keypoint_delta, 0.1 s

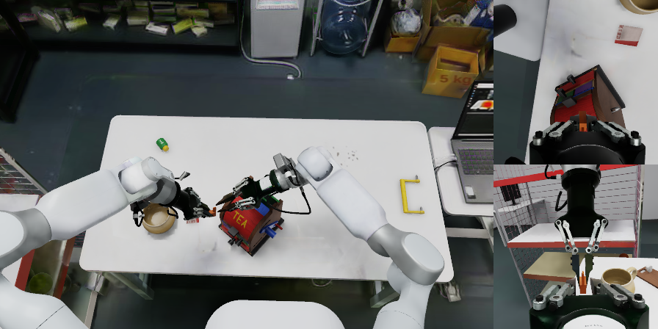R -97 1103 437, -89 36 -27, -24 12 96, 22. L -126 1130 428, 50 86 3, -24 11 96, 11. Camera 1338, -2 89 46, 100 2 0

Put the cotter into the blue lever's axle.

R493503499500498499499497499 L500500500503499490497501510
